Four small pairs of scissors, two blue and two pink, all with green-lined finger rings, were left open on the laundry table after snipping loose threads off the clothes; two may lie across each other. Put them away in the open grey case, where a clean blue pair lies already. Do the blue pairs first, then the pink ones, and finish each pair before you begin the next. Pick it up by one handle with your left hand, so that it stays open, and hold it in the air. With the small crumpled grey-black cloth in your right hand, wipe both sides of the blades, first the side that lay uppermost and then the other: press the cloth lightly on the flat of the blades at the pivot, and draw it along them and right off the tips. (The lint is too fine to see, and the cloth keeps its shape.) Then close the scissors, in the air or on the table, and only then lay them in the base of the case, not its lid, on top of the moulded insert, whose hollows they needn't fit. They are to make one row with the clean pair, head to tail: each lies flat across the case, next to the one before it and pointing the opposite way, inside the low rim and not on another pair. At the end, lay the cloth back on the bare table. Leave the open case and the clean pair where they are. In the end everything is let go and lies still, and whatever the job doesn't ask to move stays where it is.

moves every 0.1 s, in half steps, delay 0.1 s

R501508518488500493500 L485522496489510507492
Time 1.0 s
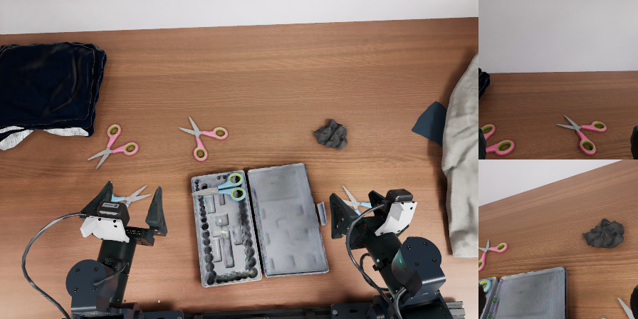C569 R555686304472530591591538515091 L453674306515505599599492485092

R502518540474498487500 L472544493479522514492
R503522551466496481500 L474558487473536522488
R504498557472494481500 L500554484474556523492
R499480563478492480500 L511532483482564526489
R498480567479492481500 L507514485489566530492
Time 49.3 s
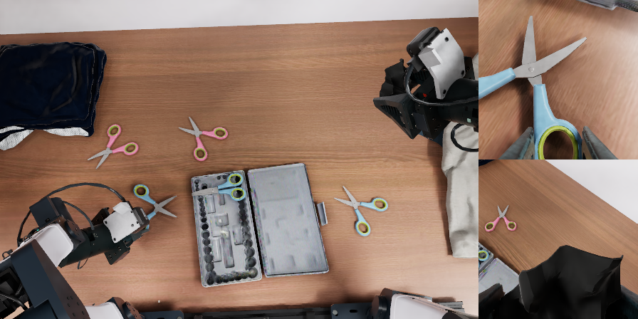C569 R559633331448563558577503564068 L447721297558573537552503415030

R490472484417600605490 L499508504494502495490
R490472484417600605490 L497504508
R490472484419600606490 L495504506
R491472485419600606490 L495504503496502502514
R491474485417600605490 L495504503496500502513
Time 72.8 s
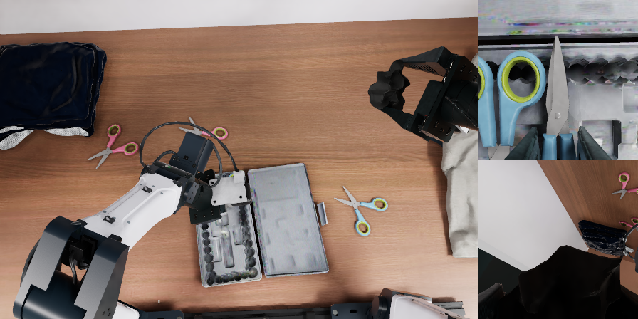C569 R557630329447560560461545420068 L492717307541591504513499401025

L500506497
L500504497
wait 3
L500498500
hold
L500498503500500500514
L500498503501500498509
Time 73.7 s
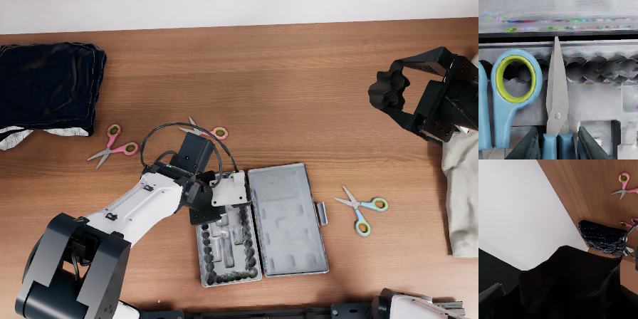C569 R557630329447560560461545420068 L492717306540591503513498401026

L500498503503500500507
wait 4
L503474510510500497500
L505452517518500494500
L509420525529498490500
L510398526535498484500
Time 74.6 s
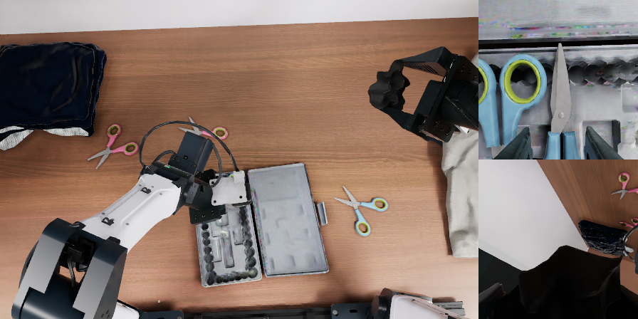C569 R557630329447560560461545420068 L492714308542590507513502401034

L508396522537498486500
L506402515534500486500
L532444502517486491500
L557480492505472494500
L559504490495466496500
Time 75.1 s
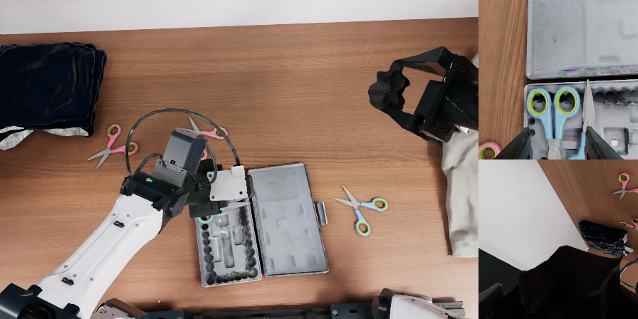C569 R557630329447560560461545420068 L500696310552581527514523404034

L550518488488454499500
L550528491487448500500
L545530492486450502500
L545530498487446500506
L555520505491444498506
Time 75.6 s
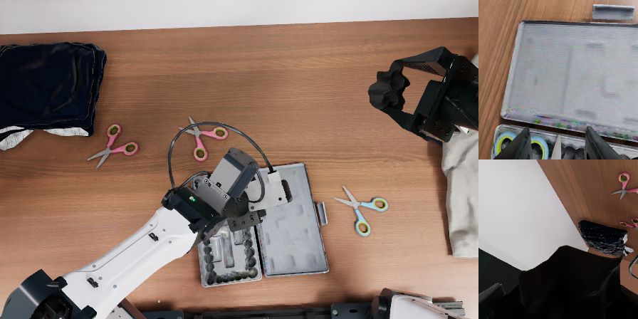C569 R557630329447560560461545420068 L512698306548582530530517406035

L554510509494448498500
L557504512497446495500
L564502512499444494500
L560502511499448494500
L561504513499446494506
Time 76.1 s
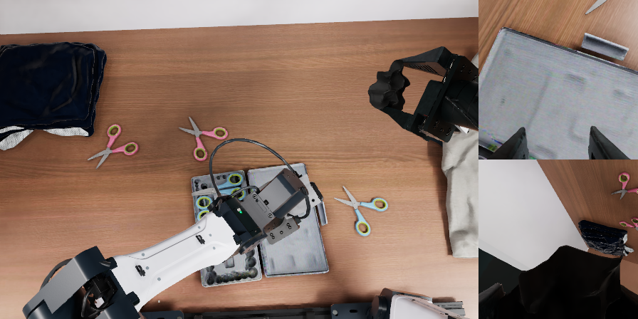C569 R557630329447560560461545420068 L528703302540585535553510416039

L563506511498444493506
L555506508498450496500
L556508506498448496500
L563506507499446494500
L558506507501450493500
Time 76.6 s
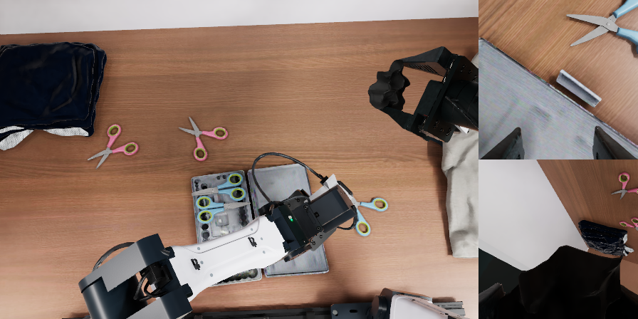C569 R557630329447560560461545420068 L542705300531586540572506431044

L559508506499450494505
L563508507499446494505
L561506507502452494500
L563512504502450491500
L563514504501448493500
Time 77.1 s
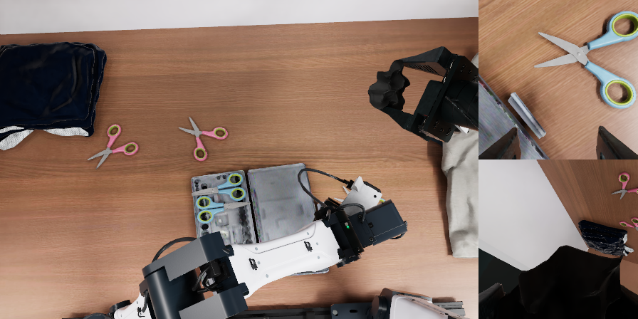C569 R557630329447560560461545420068 L555708298522588541586503449049

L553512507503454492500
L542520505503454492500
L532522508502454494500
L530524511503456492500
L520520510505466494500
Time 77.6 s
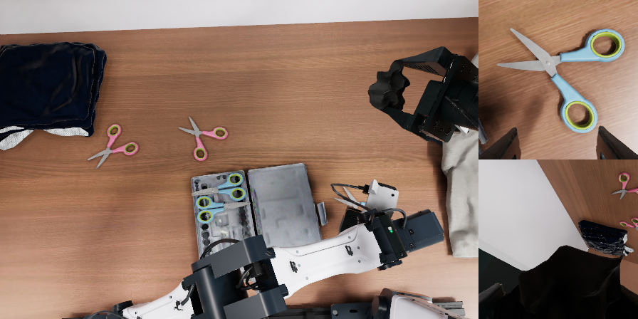C569 R557630329447560560461545420068 L566712296514590542596499471049

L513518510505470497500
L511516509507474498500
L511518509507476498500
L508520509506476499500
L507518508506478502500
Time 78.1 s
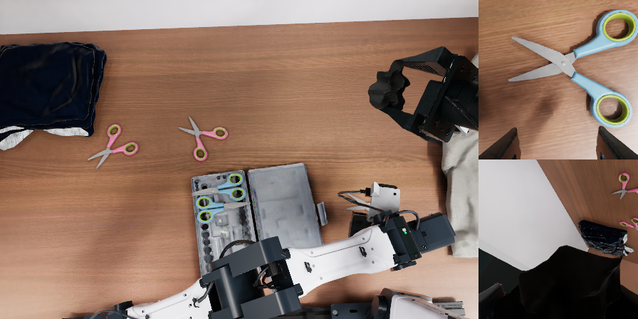C569 R557630329447560560461545420068 L570715296511590542599495485049

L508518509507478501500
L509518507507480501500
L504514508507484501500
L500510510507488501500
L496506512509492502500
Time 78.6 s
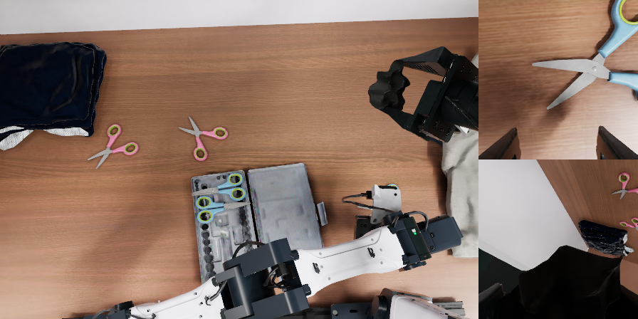C569 R557630329447560560461545420068 L572718295507591541600495494049

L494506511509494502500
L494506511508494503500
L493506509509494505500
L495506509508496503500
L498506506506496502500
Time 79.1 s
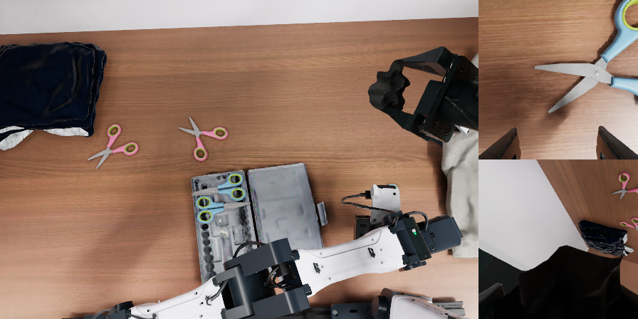C569 R557630329447560560461545420068 L571718296506590543600495496049

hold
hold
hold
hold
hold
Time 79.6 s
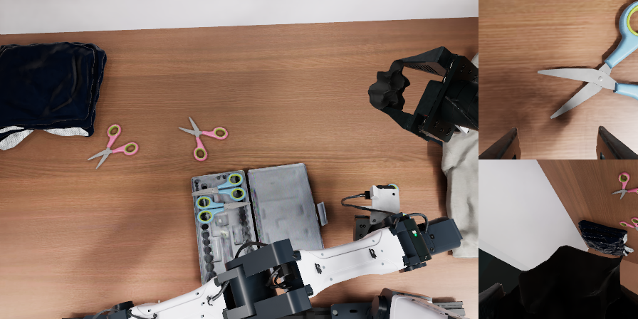C569 R557630329447560560461545420068 L571718297505589545600496497049

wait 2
L510492513503518500500
L523482526507534498500
L529476538508546499500
L522470540510554503500
L521468547510556503500
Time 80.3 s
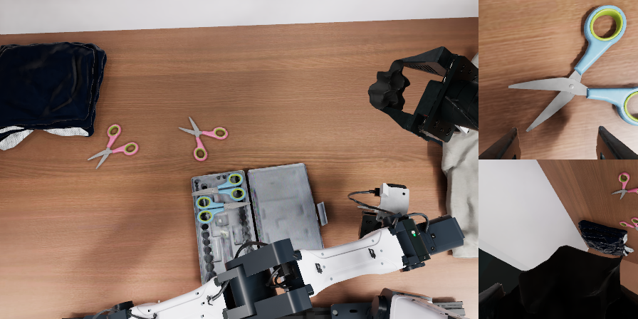C569 R557630329447560560461545420068 L577718299514587547598494483049

L518466548510558500500
L522466543510560497500
L521470537510562497500
L524472534511562499500
L525476533511564499500
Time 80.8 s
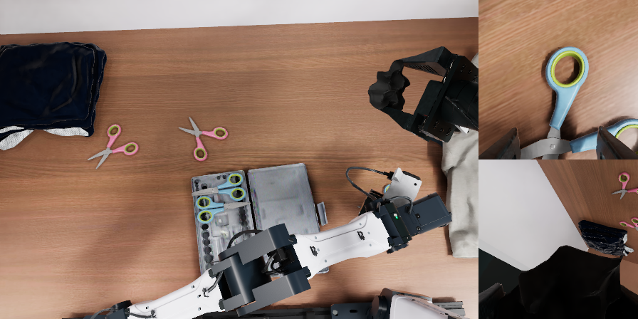C569 R557630329447560560461545420068 L583720309531583546586496449049

L525476530510560497500
L520482526507556498500
L515490520507548498500
L510494510504536498500
L506502505503530500500
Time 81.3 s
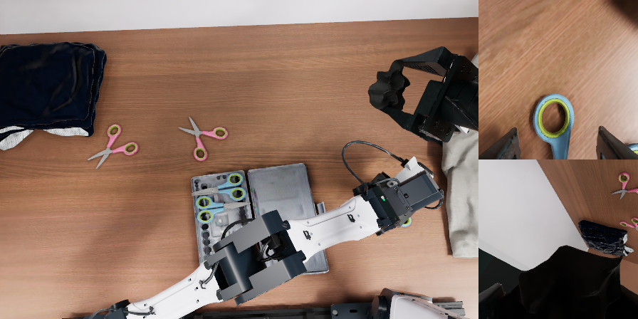C569 R557630329447560560461545420068 L588718314545579541569498428049

L503506505500528500500
L504510511500528500500
L505512517501526498500
L509512517502526497500
L510508513502524497500
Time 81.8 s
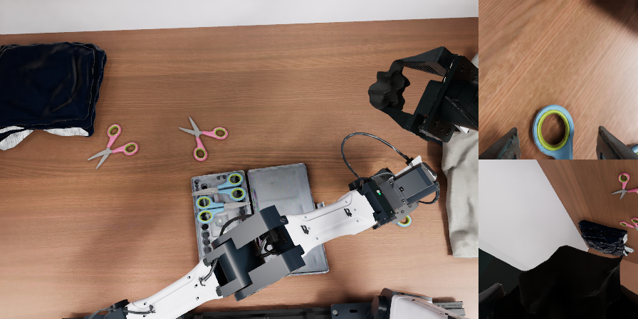C569 R557630329447560560461545420068 L589719316550579536558501419049

L508500509500518497500
L508492509499512494500
L508488509499508494500
L505490509499508494500
L505490509499506494500
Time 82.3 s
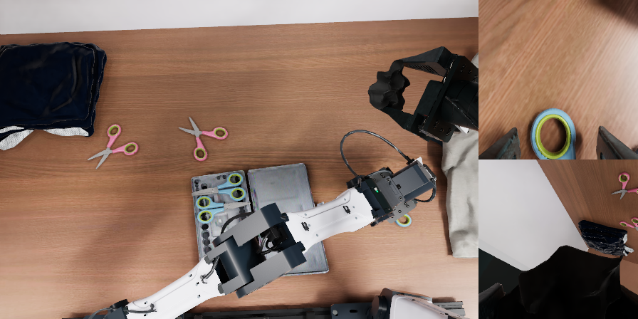C569 R557630329447560560461545420068 L590720316551579534553502415049

L503492510499504494500
L502494507
L502496501
hold
hold
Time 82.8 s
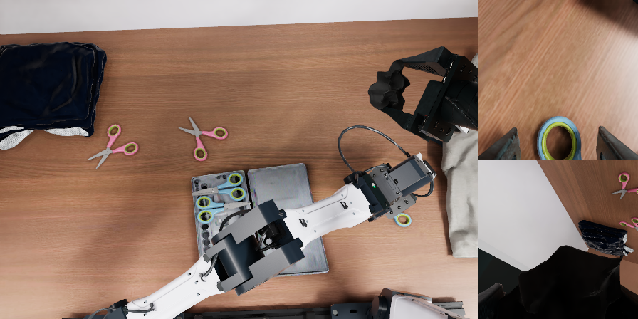C569 R557630329447560560461545420068 L590719317554578532552500414049

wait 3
L497508498498500503500
L496514499
L497518500498498506500
L496522499498498506500
L496526499498498506500
L496526499498498506500
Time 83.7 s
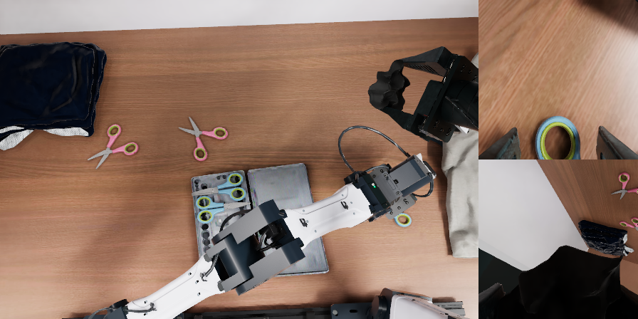C569 R557630329447560560461545420068 L590720317553578532552500414049

L494528501498498506500
L496524499
L497518500
L497512500
L497512500
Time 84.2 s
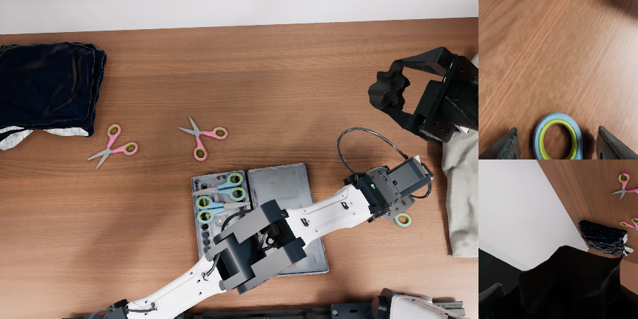C569 R557630329447560560461545420068 L590723317552579531552500414049

L497512500
L497512500
L499510502
L499506502
hold
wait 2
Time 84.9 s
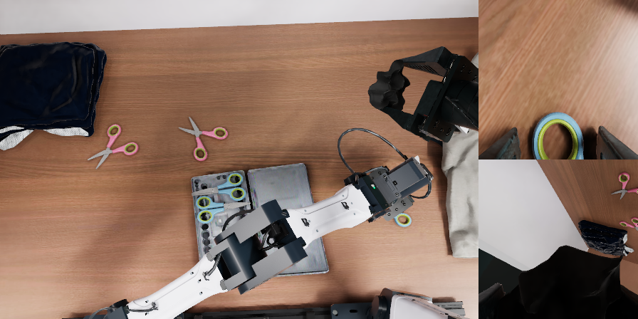C569 R557630329447560560461545420068 L590724317552580531552500414049

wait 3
L500502500499500502460
L498502499499500502460
L498504499498500499471
L498504499500500500471
L498504499500500500471
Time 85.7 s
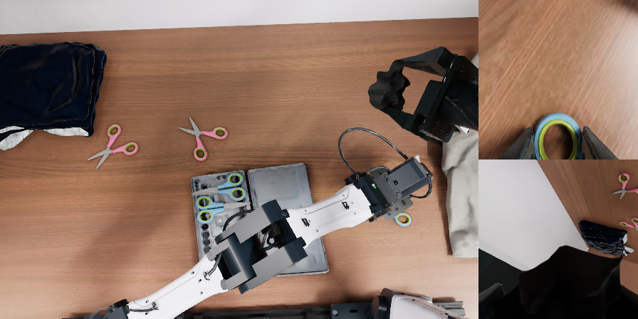C569 R557630329447560560461545420068 L590724317551580532552501415030

L504472501501500496490
L508442503505500491490
L489418504506502489490
L470396502507506488490
L449384503507510488490
L441374507510512485490
L435376508510514487490
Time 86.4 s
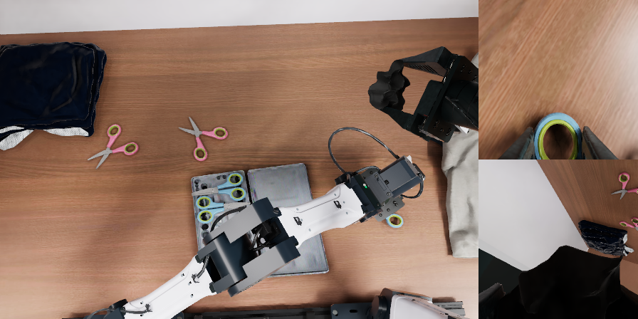C569 R557630329447560560461545420068 L583719316551581530551500414030

L458400502509512489490
L458410498509514489490
L447416493507516491490
L431412494506518492490
L456410501509514489490
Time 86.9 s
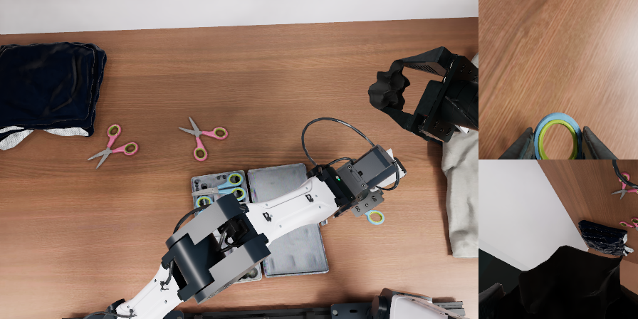C569 R557630329447560560461545420068 L570711316552581528547501412030

L454416500510516487490
L441432491509518492490
L423440491508518493490
L420440498509518492490
L423442498510520490490
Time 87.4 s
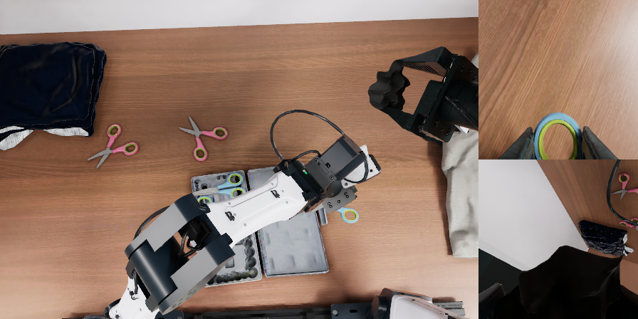C569 R557630329447560560461545420068 L553705316553581525541501409030

L422450492510520490490
L451456492509518489490
L451458492509518489490
L442460490510520490490
L423462491509520492490
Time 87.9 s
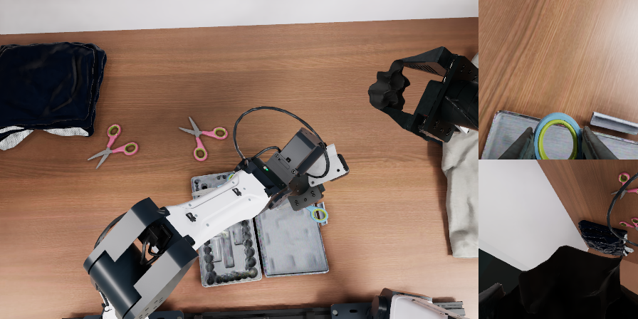C569 R557630329447560560461545420068 L538705316555581522536501407030

L449456493510518490490
L451460492510518490490
L440466486509520492490
L422470486508520493490
L445468489509518492490
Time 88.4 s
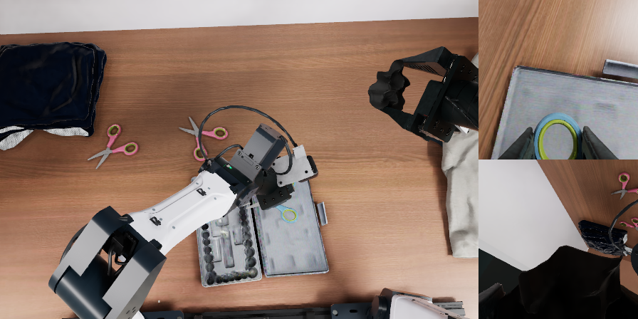C569 R557630329447560560461545420068 L523704316556581520531502405030

L449468488511520493490
L441474481508522493490
L424474483509520495490
L449472488511518493490
L450472486512520491490
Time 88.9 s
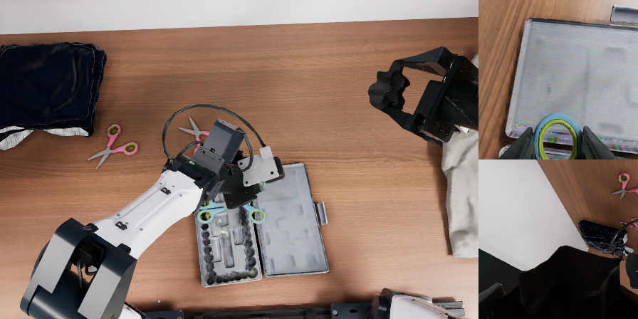C569 R557630329447560560461545420068 L510704316556581517526502403030

L441476484509522492490
L424478483509522492490
L452474487512520491490
L454472487515522491490
L446474485512524491490
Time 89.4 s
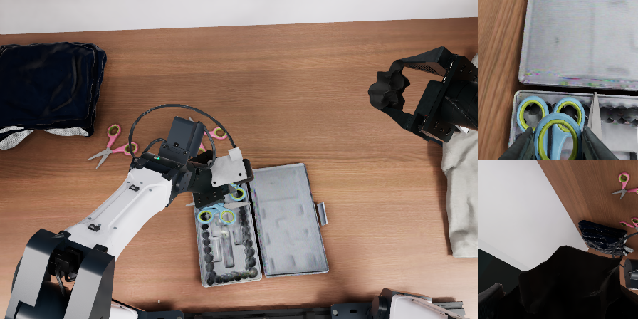C569 R557630329447560560461545420068 L496704315557581513519502402030

L427478486513522493490
L455476490515520491490
L456480491516522492490
L447484489513524493490
L434488494515522494490
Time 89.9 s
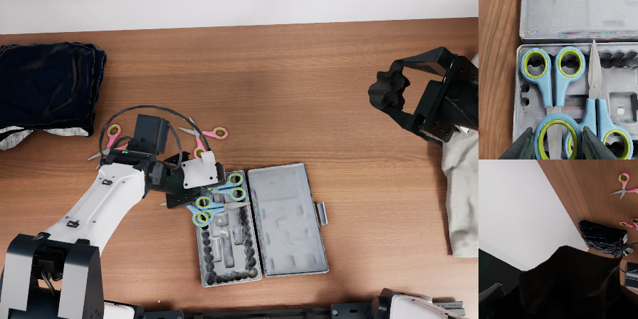C569 R557630329447560560461545420068 L481705313557582509514501401030

L441506504518524494490
L447522512518526494490
L459524511515526494490
L460526515516524492490
L460528522518524494490
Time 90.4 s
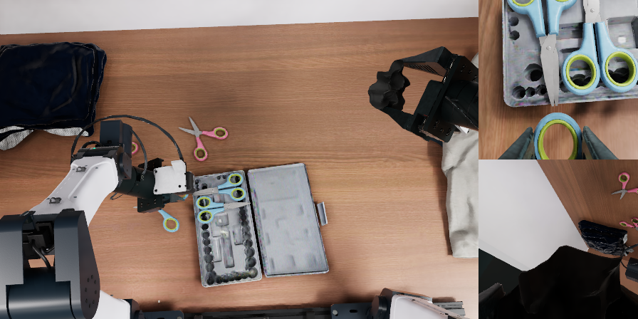C569 R557630329447560560461545420068 L468713313557582505506502400030

L463526521518522494490
L481522511511518493490
L498520503503512492490
L506518499499508492490
L506514499498504493490
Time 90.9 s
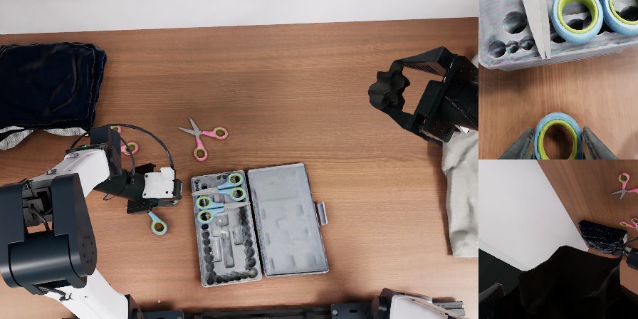C569 R557630329447560560461545420068 L463722312559581498497499400030

L505506504501504493490
L503508500
L501508498
L501508496
L501508496498504499514
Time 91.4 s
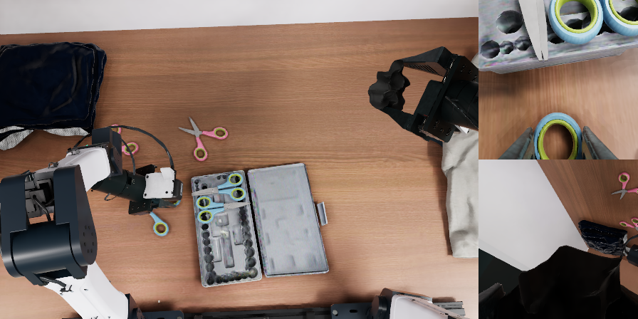C569 R557630329447560560461545420068 L463723312562579497497498400030

L501508496498504499513
L501508496500504500510
L497508498
L495508496
L495508496
L495490506509502505500
L493472515517502508500
L491440528531502509500
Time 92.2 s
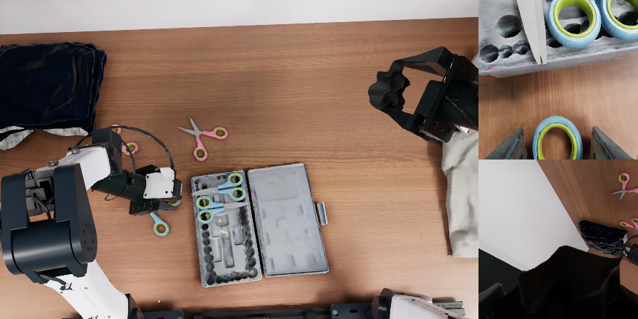C569 R557630329447560560461545420068 L464723312563577496497497400041

L491410541543502511500
L496420535538502507500
L500450520523502503500
L501476508512502501500
L501482506510502500500
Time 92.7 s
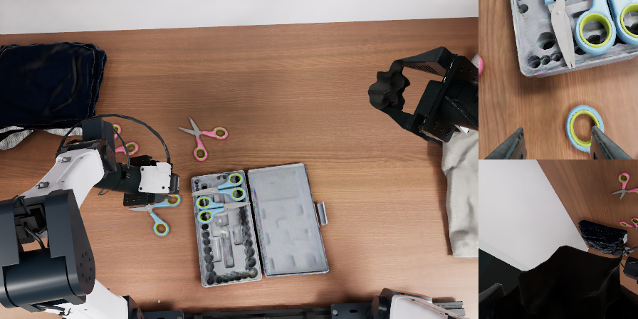C569 R557630329447560560461545420068 L462714317559580508496512401041

L503482505510502500500
L503480505510502500500
L502482504508502499500
L502488501506502499500
L503494500
L504498498
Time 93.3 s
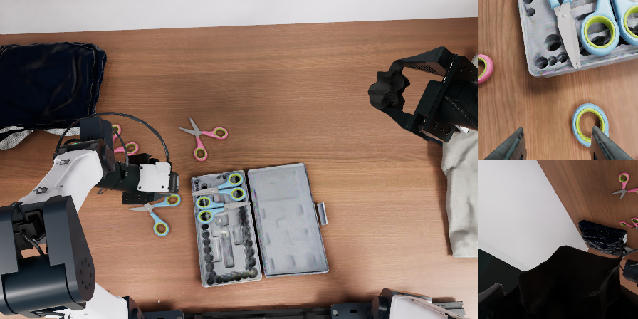C569 R557630329447560560461545420068 L462712317559580510496515401041

hold
hold
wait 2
L501498496501484496500
L500498490499468494500
L500496487495454491500
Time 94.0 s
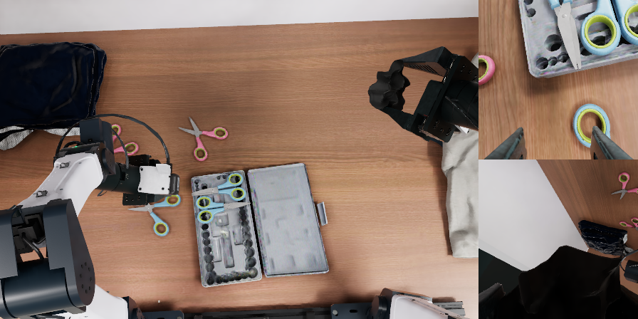C569 R557630329447560560461545420068 L462712317558580516499520402041

L500496487490446487500
L498498486487442484500
L497500485484440485500
L494500485484440485505
L493502487484440485505
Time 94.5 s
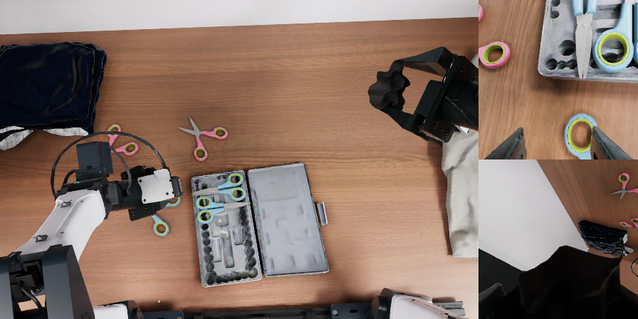C569 R557630329447560560461545420068 L463711315556576533527521406042

L490504487483438486500
L490508487483438486500
L489508489484438488500
L490510487483438489500
L490510487483438489505
